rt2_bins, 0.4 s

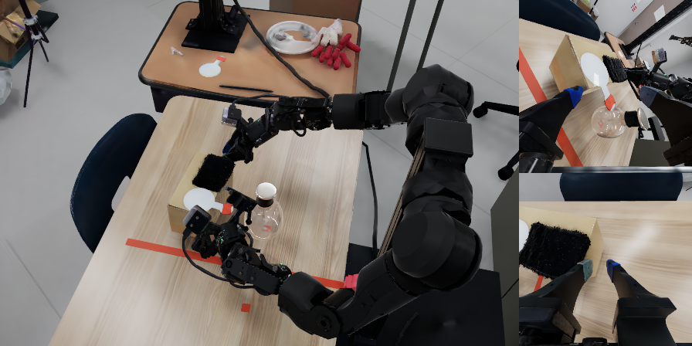R 427 -238 116, 71 24 -66, 18 -97 -16, 21. L 396 -57 159, 50 -81 -30, -48 -55 69, 92. Camera 161 551 1076, 14 -61 -78, -98 -22 0

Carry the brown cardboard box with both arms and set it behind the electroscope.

0 128 128 109 121 131 127 190 127 129 107 125 132 128 0
